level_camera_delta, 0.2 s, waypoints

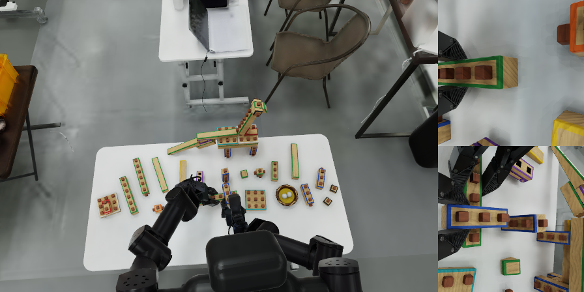R 26 1415 427, -17 69 71, 98 3 21, 32. L -33 1445 447, 50 86 9, -17 0 98, 31. Camera 1464, -1 89 45, 100 1 0

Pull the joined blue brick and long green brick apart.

R495489507503500502468 L493509492498499502469
